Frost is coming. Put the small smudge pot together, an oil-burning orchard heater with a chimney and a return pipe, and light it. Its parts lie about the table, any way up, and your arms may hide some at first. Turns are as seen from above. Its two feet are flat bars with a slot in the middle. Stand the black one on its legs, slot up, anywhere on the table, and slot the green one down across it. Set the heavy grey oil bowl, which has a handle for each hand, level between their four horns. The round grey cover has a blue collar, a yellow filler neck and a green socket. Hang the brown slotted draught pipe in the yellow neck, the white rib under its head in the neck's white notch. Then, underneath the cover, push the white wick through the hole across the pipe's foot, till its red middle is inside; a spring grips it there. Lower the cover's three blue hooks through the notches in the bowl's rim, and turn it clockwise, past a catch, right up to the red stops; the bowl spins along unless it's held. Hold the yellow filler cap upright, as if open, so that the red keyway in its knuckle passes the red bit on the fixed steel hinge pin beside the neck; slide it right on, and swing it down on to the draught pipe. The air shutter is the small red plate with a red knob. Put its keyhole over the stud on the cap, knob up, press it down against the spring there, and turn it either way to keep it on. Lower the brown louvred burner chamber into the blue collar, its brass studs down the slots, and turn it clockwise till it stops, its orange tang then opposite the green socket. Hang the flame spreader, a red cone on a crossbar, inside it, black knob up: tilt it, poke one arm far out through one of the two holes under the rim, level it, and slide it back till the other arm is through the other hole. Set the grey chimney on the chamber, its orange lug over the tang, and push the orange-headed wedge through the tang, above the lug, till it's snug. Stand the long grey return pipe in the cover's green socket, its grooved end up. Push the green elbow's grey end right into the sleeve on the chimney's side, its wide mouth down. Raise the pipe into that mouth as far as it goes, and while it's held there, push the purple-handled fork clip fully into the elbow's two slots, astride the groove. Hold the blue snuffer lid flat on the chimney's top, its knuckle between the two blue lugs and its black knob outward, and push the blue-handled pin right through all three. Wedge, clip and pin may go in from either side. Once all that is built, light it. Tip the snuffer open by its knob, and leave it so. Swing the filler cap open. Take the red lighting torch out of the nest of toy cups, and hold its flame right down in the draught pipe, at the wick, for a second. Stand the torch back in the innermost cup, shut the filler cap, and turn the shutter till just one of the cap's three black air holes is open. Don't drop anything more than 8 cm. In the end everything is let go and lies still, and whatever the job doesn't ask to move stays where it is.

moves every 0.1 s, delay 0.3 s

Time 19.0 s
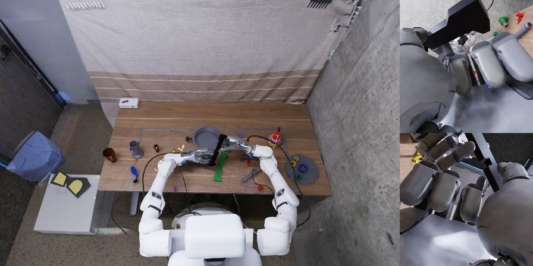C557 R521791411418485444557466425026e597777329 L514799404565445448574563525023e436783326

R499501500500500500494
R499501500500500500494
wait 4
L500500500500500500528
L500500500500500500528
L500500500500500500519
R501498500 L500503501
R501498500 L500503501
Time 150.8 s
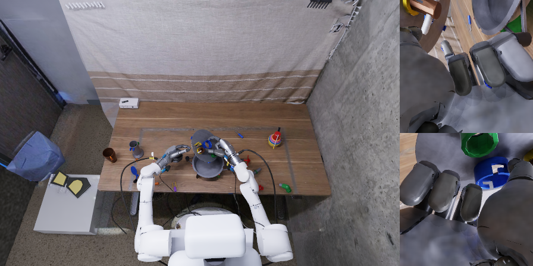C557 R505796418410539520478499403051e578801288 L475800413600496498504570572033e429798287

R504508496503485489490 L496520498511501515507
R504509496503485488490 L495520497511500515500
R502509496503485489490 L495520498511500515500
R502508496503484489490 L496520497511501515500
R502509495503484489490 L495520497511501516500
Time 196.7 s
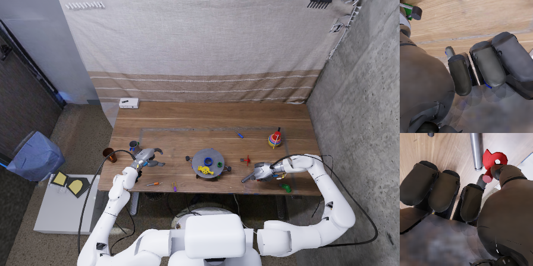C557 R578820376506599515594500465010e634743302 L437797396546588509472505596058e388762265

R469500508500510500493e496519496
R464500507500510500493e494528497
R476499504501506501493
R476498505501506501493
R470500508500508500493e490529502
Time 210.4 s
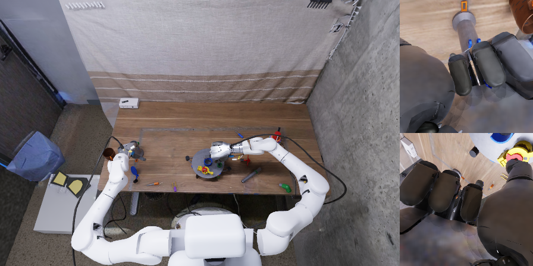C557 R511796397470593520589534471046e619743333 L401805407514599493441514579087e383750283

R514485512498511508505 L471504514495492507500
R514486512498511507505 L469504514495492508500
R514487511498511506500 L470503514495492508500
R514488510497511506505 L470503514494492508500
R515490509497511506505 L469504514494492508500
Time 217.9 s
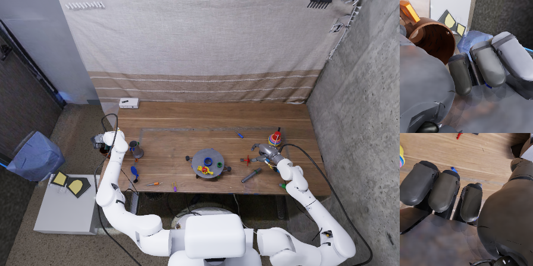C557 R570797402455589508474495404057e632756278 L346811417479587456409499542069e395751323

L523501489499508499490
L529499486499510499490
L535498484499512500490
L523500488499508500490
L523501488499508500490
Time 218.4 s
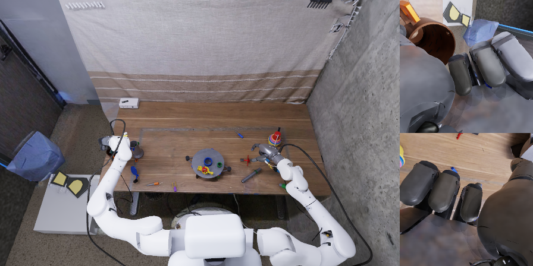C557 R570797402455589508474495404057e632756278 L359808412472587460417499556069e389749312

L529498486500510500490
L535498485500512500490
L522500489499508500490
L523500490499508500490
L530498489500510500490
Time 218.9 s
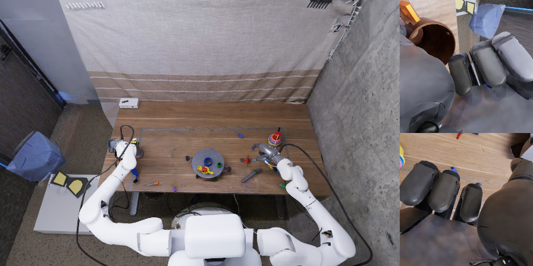C557 R570797402455589507474495404057e632756278 L373806407465587465428499570069e384745304

L537498487500513499490
L523500490499508499490
L522499491499508500490
L530497491499511500490
L537497489499513500490e499500491
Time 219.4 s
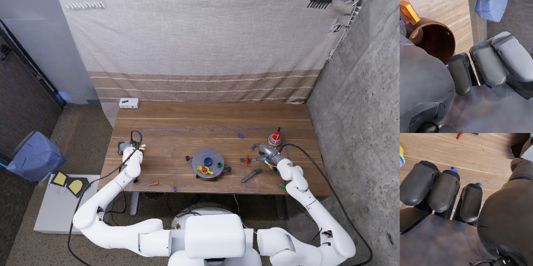C557 R570797402455589507474495404057e632756278 L387805402460587472441499581069e382741298

L524499492500508500490e500505494
L524500492500508500490
L531500491499511500490
L538497491499513500490
L524499494499508499490
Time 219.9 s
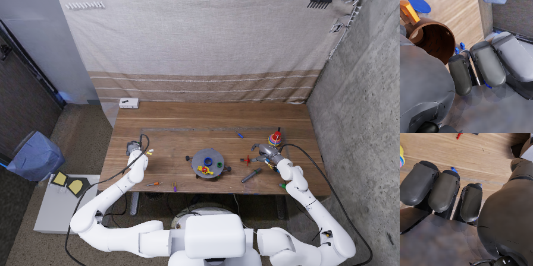C557 R570797402455589507474495404057e632756278 L400803399455587479455499589069e381739295

L524498495499508499490
L530497494500511500490e502511497
L538496493500513500490e503516498
L524500494499508499490
L525500495499508499490
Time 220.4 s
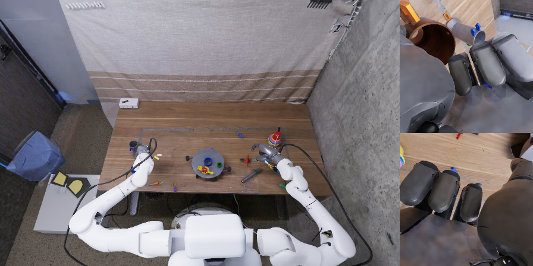C557 R570797402455589507474495404057e632756278 L414801397452587486472500596069e381739294

L532497497500511500490e505519503
L539496497500513500490e507524505
L525498497500508499490
L524498498499508499490
L531496500499511499490e508519508
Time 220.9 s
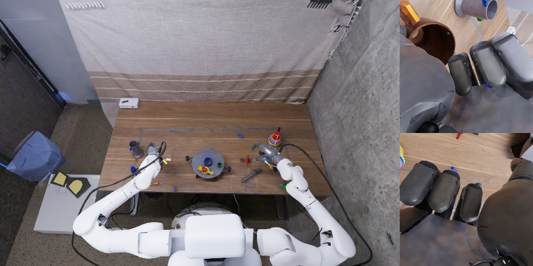C557 R570797402455589507474495404057e632756278 L429799395450586496491499600069e383745295

L539496499500513499490e510522512
L525496500500508499490
L525496500500508499490
L532497500500511500490
L539496500500513499490
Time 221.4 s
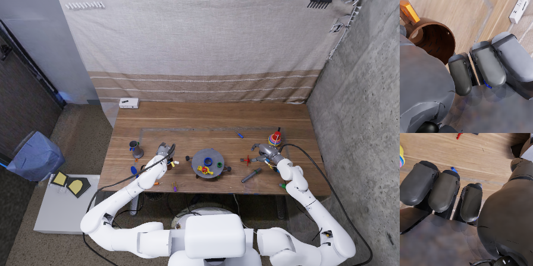C557 R570797402455589507474495404057e632756278 L443797395450587504508500600069e386753298

L525497500499508499490
L524497502499508499490
L531497503500511500490
L539496503500513500490
L525497502500508500490e507498517
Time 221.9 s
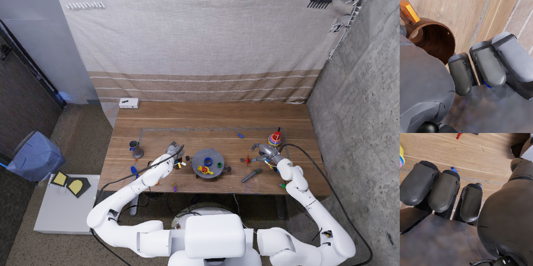C557 R570797402455589507474495404057e632756278 L457795396452587512524500597069e389757304

L524496504500508499490e506496517
L531496506499511500490
L538495507499513500490
L526497504500508499490
L525497505500508499490
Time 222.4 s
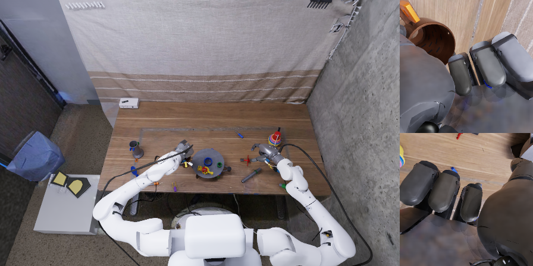C557 R570797402455589507474495404057e632756278 L471793398454587521541500591069e393758313

L531497506499511500490e513495522
L538495507499513500490e517493527
L524496506500508500490
L524497505500508500490
L528498505499510500490
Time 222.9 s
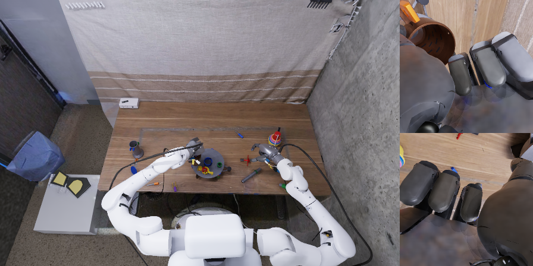C557 R570797402455589507474495404057e632756278 L485791402459587528557500582069e400759323

L530497504499510499490
L523498505500507499490
L517499503500505500490
L511505501499504500490
L508509500
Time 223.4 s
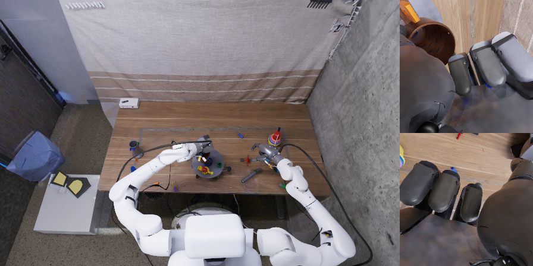C557 R570797402455589507474495404057e632756278 L498790405464587534569500573069e406758332

L505510500
L506510498499502500490
L505510498
L505510498
L505510498500502500490
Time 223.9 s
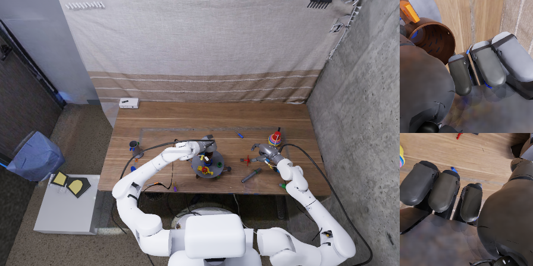C557 R570797402455589507474495404057e632756278 L502792407466587536572500569069e409758334

L504508497
L502505497
L501503498
L501503498
L502503498
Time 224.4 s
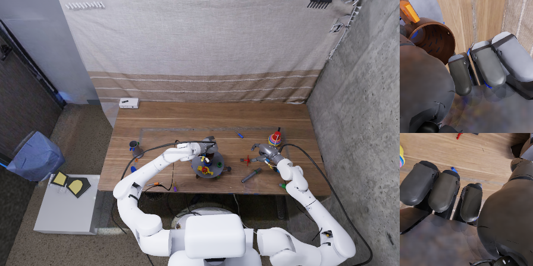C557 R570797402455589507474495404057e632756278 L503794407466586537574499568069e410759334

L502503498
L501502498
hold
hold
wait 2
L501501500500499499490
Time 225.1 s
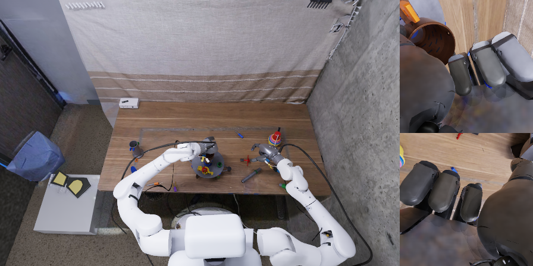C557 R570797402455589507474495404057e632756278 L503795406466587537574500568069e410759334

hold
L500502500
L500503501
L500503500
L501502500
L500502500
L500502501
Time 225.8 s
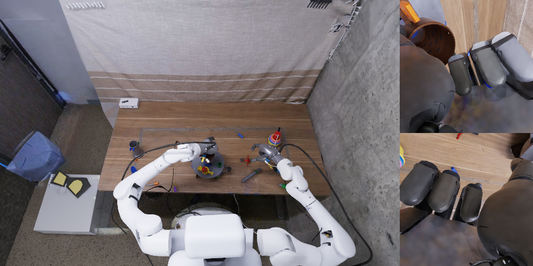C557 R570797402455589507474495404057e632756278 L504796406467587537573499568069e410760333

L499502501
L499502501
L499502501
L498502501
L498502500
L498502499
hold
L500500499
L501501499
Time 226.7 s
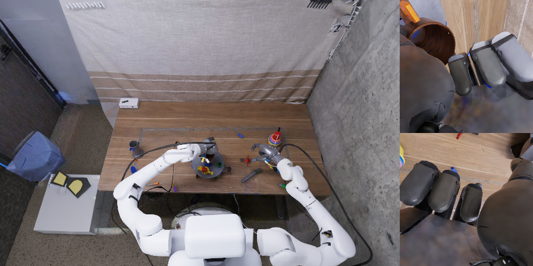C557 R570797402455589507474495404057e632756278 L503797406467587537573499568069e410760333

L501501499
L501502499
L501504500
L501503500
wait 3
L500503499
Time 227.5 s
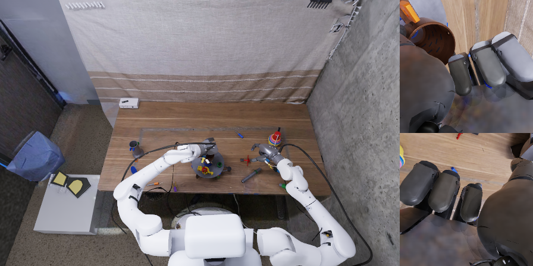C557 R570797402455589507474495404058e632756278 L503798406467587537573499568069e410761333

L500505499
L500507499
L500507499
L500507499
L500508499
L499507499
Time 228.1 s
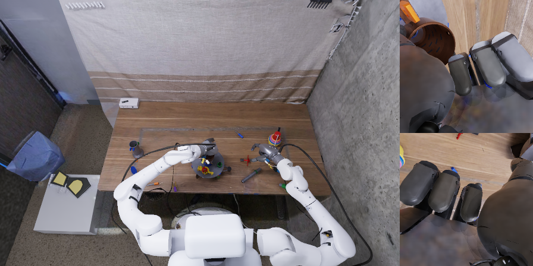C557 R570797402455589507474495404058e632756278 L504800406467587537573499568069e410761332

L499505499
L499503499
L500502500
hold
hold
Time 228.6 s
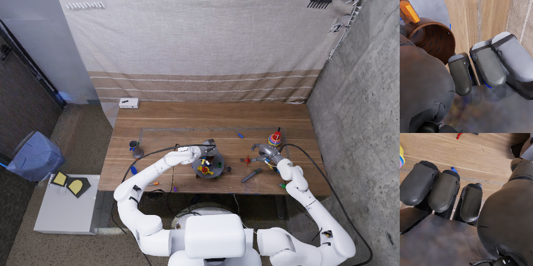C557 R570797402455589507474495404058e632756278 L504802406467587537573499568069e410762331

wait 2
L500500500499505500490
L500500501499511500490
L500500501500513500490
L500500501500513500490
L500500501500513500490
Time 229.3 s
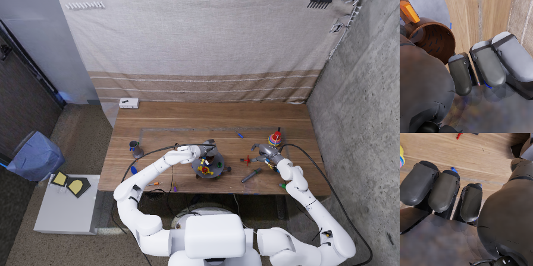C557 R570797402455589507474495404058e632756278 L504802406469587538577499564069e410761332

L500500501499513500490
L500500501500513500490
L501500501500514500490
L501500501500514501490
L501500501500513501490
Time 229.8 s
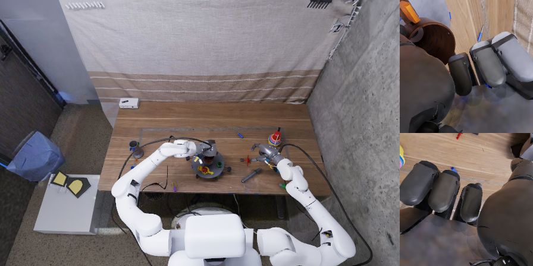C557 R570797402455589507474495404058e632756278 L504802407479587544589499545069e409756335

L501500501500513500490
L501500501499513500490
L501500501499507501490
hold
hold
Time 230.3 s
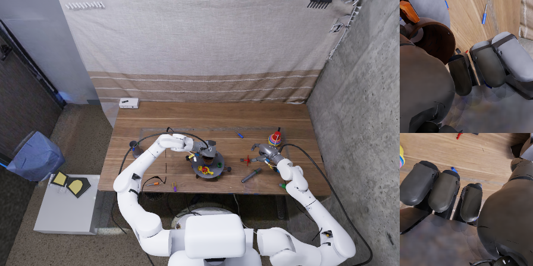C557 R570797402455589507474495404058e632756278 L505802407491587548598498522069e411751339

hold
hold
R496513506498499492488 L499500500500501500526
R492526512497498484488 L499500500500500500526
R492519507498498489500e501496525 L500500500500500500520
R492523505497497489494e497509525
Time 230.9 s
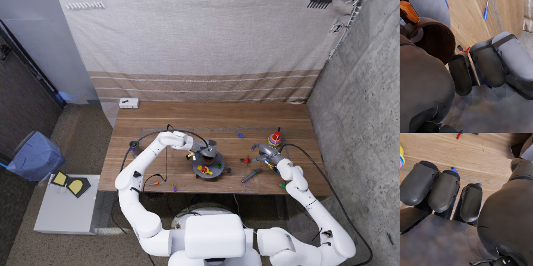C557 R570798402457590507473495404056e632756280 L505802407492587548598499518069e413750341

R489530510496497486494 Le495493500
R489519507497498490500 Le495491500
R487522506496498490500 L499487494
R488528511496497484500e481531534 L502474486
R486521506497497491500e485524523 L502479491
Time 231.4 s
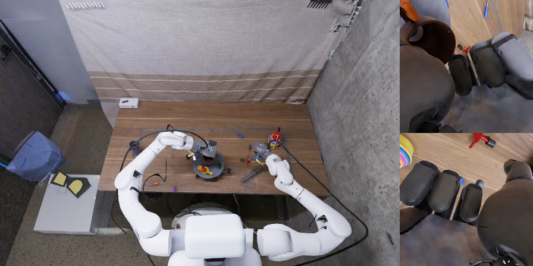C557 R568809408480598503476498403041e632754295 L505803407492587548598499517089e413749341

R485524505496497492500 L494483494500496497493
R491528512496498484500 L487483491497491495493
R488522507496498491500 L490489494498493497500
R488524506496497491500 L486498498497491496493
R492528512497497484500 L481501497494487492493
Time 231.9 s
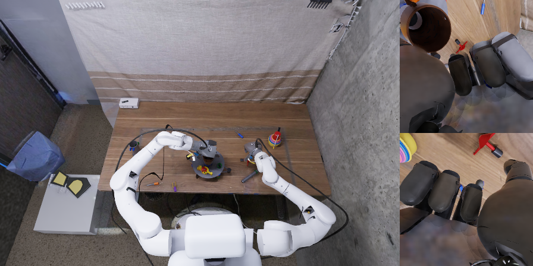C557 R565820413504600499479500402041e625764307 L504794402493588546598497521087e408746339

R488522506497498490500 L483503499496490495500
R489525505496498489500 L483505498495490495495
R492528513496498484500 L482503497494487491495
R489522507496497490500 L484504500496490495500
R497510500498499497500 L484504498495490495496
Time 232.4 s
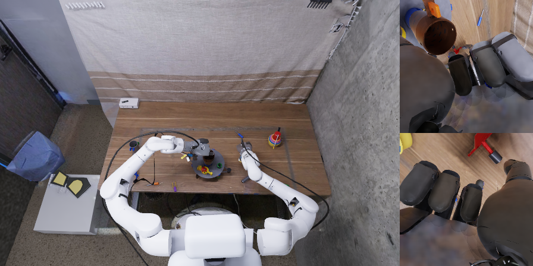C557 R560831417525597495482500402041e614771319 L497792400494592540592490537076e399747330

L481502497494487491500
Re502495504 L473505499493484491494
Re502494504 L473506498493484491500
L474505498493484491500
L473506497493484492500
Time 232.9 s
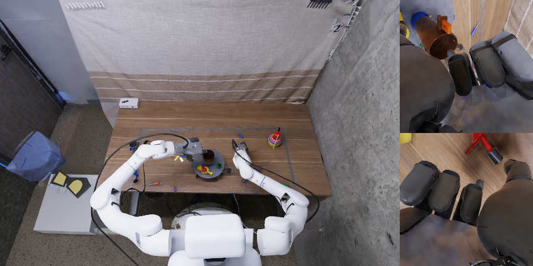C557 R558837420535593493484499401041e607774325 L488792400499595531581483557066e391747319

L474505497493484492500
L474505497493483491500
L473506498493483491500
L472507498492484492500
L473507498492484492500
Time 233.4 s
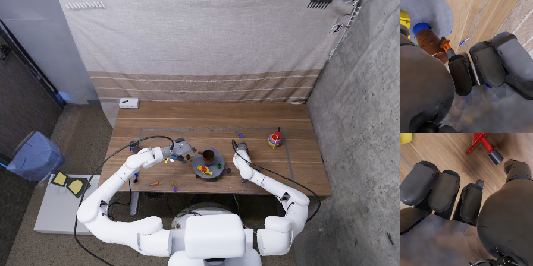C557 R558837420536593493484499401041e607772325 L476793399508598520558479578063e384742304

Re502494504 L473506498493483492500
Re502494504 L472507497493483491500
L470508497492482490500e499506469
L469509497492481490500e500511468
L469509497492481490500
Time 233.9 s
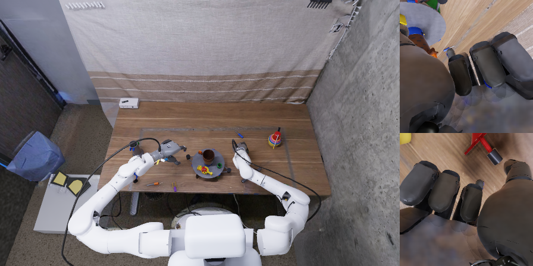C557 R558837420535593493484499401041e608771326 L464793398519597513532481593063e381738291

L472509496491483491500
L474506497492483491500e507537470
L486502499496490494500e508534480
L490500500497491494500
Re502494504 L488498502497490494500
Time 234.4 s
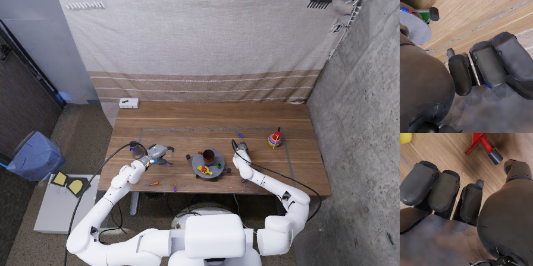C557 R558837420536593493484499401041e608771327 L450796397532595508501492600063e382745277

Re502494504 L487501501497490494500
L493502500498494496500
L495502499498495497500
L495502500497495497500
L494502500497495497500
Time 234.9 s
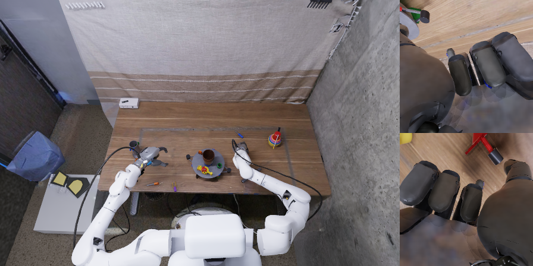C557 R558837420536593493484499401041e608770327 L442796397539592508484498599063e385755269

L494501500498495497500e504509495
L495501500498495497500e504509495
L495501501498495496500
L497500502499496497500
Re501495504
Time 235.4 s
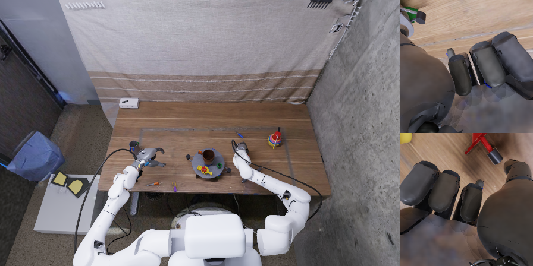C557 R558837420536593493484499401041e608769328 L439797396543590508476503597063e386758266

Re501495503 L502501501
L502501501
L502501501
L502501501
hold
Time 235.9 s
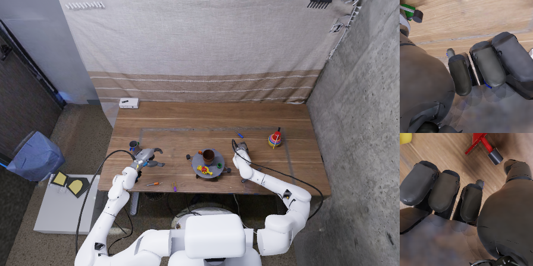C557 R558837420536593493484499401041e609768328 L437797396545589509472505596063e387759265

hold
hold
hold
R504509500500500500494
R508519499500500499494
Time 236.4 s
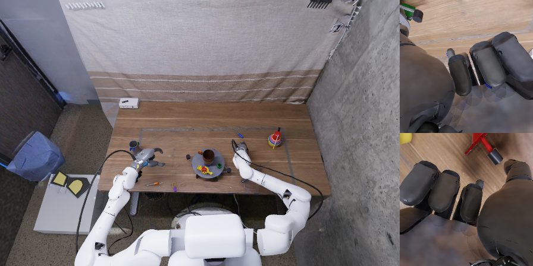C557 R558837420536593493484499401041e609768328 L437797396545589509472505596063e387759265

R511524496499501499495
R510523495
R507517497
R507514497
R504508498500500499470
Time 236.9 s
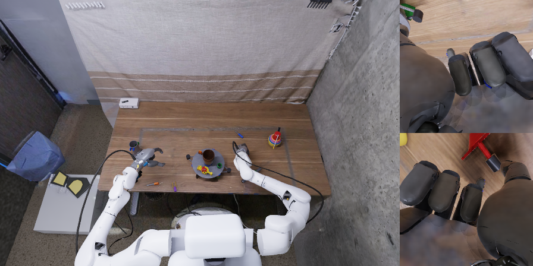C557 R560843420536593494484499401033e609770327 L437797396546589509472505596063e387759265

R502504498500500499470
R501502499500500500490
R501502499499500500490
R501502499499500500490
R501491499
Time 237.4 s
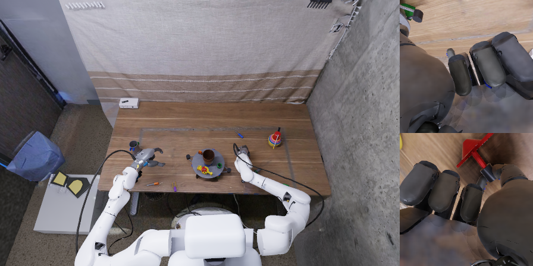C557 R562847419536593494484500401014e609771326 L437797396546589509472505596063e387759265

R501481499
R499473502
R498471504
R499482503
R499491503
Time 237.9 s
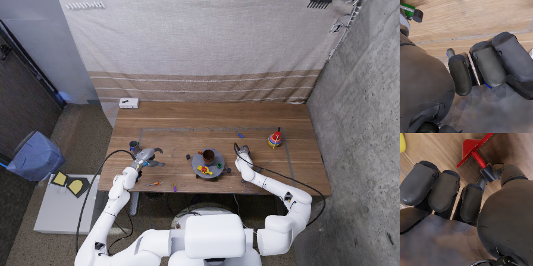C557 R562843418536593492483498401014e610769326 L437797396546589509472505596063e387759265

R500498501
R500498502
R500498502
R500498502
R500498501
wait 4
R483484498501495506490
R467468496501490512490
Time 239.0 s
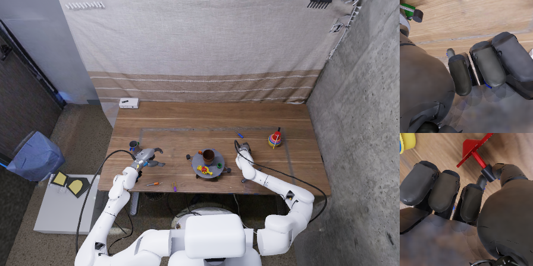C557 R562837419536593493484499401014e612767326 L437797396546589509472505596063e387759265

R459458496502488515490
R459457496503488516490
R460458495504489516490
R462459493504491516490
R463462492503492517490
R464463492503492518490
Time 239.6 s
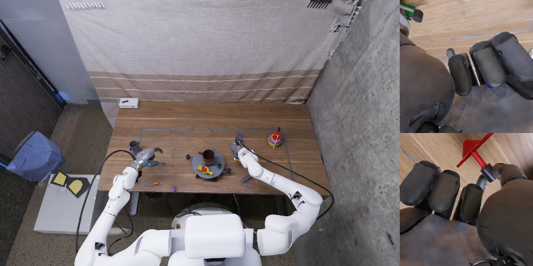C557 R545822416515599499502498400014e617762324 L437797396546589509472505596063e387759265

R467465493504494518490
R469467493504495518490
R471470492504496518490
R474472492504497518490
R476475492503498519490
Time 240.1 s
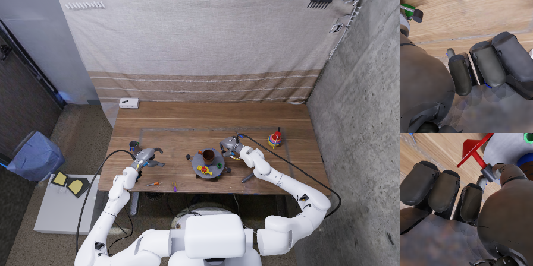C557 R526803411482598503514506401014e622758319 L437797396546589509472505596063e387759265

R477478493503499519490
R480481494503501518490
R482483493503501518490
R484485493503501519490
R485487494503502519490
